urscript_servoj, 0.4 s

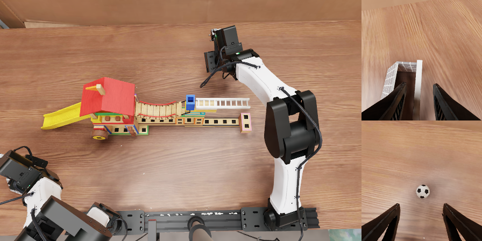R joints 16 126 96 -26 3 5, 544 -102 81, 58 12 -80, 20 -98 0, 54. L joints 54 74 23 7 -13 -12, 159 533 70, 24 70 -68, 95 -32 1, 37. Camera 27 32 872, 34 0 -94, -2 -100 -1
servoj([0.2806, 2.1976, 1.6808, -0.4578, 0.0461, 0.0841]) # right
rq_move(102) # right
servoj([0.9402, 1.2930, 0.3982, 0.1305, -0.2286, -0.2013]) # left
rq_move(151) # left

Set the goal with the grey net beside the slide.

servoj([0.2796, 2.1975, 1.6823, -0.4557, 0.0444, 0.0817]) # right
rq_move(100) # right
servoj([0.9462, 1.3077, 0.3771, 0.1221, -0.2156, -0.1907]) # left
rq_move(255) # left
